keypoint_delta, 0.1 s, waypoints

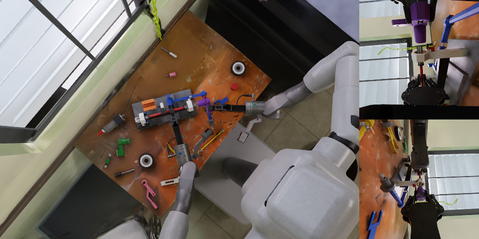R 132 1209 124, -100 1 2, -1 -100 -1, 25. L -20 1207 114, -26 0 97, 0 100 0, 9. Camera 1330, 1 100 7, 100 -1 0

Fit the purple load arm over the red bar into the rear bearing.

R491498498500476501501526501 L500501499500491500499509500
